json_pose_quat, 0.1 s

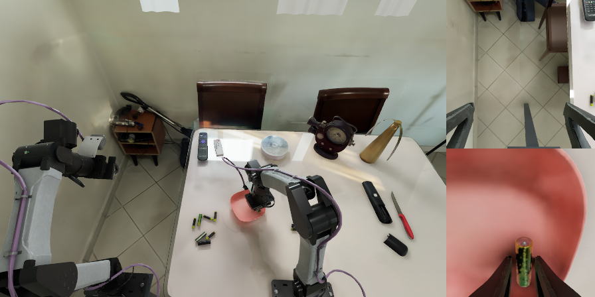R 301 -181 18, -3 -2 -100, 43 -90 0, 22. L 277 356 305, 48 1 -88, -1 -100 -2, 90. Camera -109 -49 885, 64 2 -76, 4 -100 0
{"right": {"position": [0.301, -0.181, 0.018], "rotation": [0.005, 0.975, 0.221, -0.018], "gripper": 0.022}, "left": {"position": [0.277, 0.356, 0.305], "rotation": [0.007, -0.968, 0.008, -0.250], "gripper": 0.090}}

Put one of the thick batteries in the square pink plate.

{"right": {"position": [0.302, -0.180, 0.020], "rotation": [0.004, 0.975, 0.221, -0.018], "gripper": 0.017}}
